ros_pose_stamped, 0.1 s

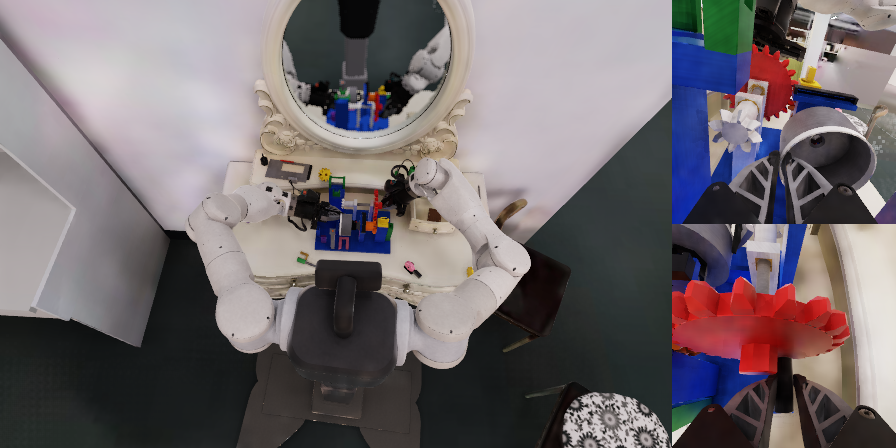R 494 -124 89, 8 50 -86, 100 0 9, 15. L 442 23 88, -6 -97 -24, -98 1 18, 1. Camera -199 12 1242, 47 2 -88, 6 -100 1
right_pose: {position: {x: 0.4940, y: -0.1245, z: 0.0886}, orientation: {x: -0.674, y: -0.690, z: -0.215, w: 0.152}}
right_gripper: {position: 0.0149}
left_pose: {position: {x: 0.4418, y: 0.0234, z: 0.0878}, orientation: {x: 0.592, y: -0.520, z: 0.377, w: 0.486}}
left_gripper: {position: 0.0015}

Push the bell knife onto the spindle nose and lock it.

right_pose: {position: {x: 0.4940, y: -0.1246, z: 0.0885}, orientation: {x: -0.674, y: -0.690, z: -0.215, w: 0.152}}
right_gripper: {position: 0.0121}
left_pose: {position: {x: 0.4409, y: 0.0217, z: 0.0875}, orientation: {x: 0.592, y: -0.516, z: 0.378, w: 0.490}}
left_gripper: {position: 0.0000}
